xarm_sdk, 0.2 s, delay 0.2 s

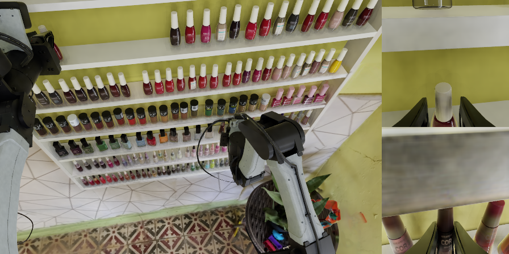R 487 -198 -80, 97 -18 -19, -18 -98 1, 15. L 460 282 367, 99 -9 -9, -9 -100 -1, 29. Camera -28 40 677, 57 -9 -82, -15 -99 0
right.set_servo_cartesian([486.9, -198.2, -79.7, 178.1, -78.9, -8.3])
right.set_gripper_position(130)
left.set_servo_cartesian([460.1, 281.7, 367.1, -175.2, -85.1, -9.8])
left.set_gripper_position(248)

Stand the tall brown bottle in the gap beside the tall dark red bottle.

right.set_servo_cartesian([487.3, -196.9, -78.4, 179.8, -79.7, -10.1])
right.set_gripper_position(80)
left.set_servo_cartesian([470.2, 280.5, 358.8, -177.9, -84.3, -7.0])
left.set_gripper_position(245)
